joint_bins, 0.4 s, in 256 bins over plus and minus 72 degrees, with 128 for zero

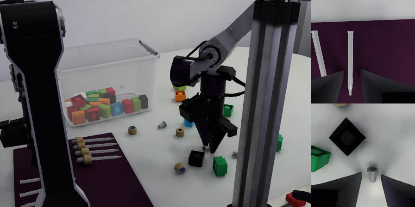R joints 35 109 59 -40 0 -56, 253 -116 15, -1 0 -100, 100 2 -1, 28. L joints -5 111 64 -42 0 -83, 323 256 16, 1 0 -100, 97 -23 0, 24. Camera -355 355 518, 79 -42 -46, -47 -88 0

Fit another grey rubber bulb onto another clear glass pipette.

128 128 128 129 128 128 0 128 128 127 129 128 128 0
